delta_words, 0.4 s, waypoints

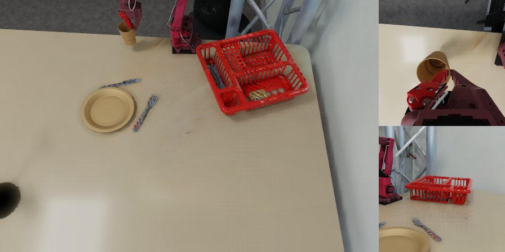R -193 636 692, -8 100 1, 100 8 0, 2. Camera 740, 0 89 45, 100 0 0

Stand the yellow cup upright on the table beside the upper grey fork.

R right 5 up 1 near 99 ccw 27 tipleft 1 close 2
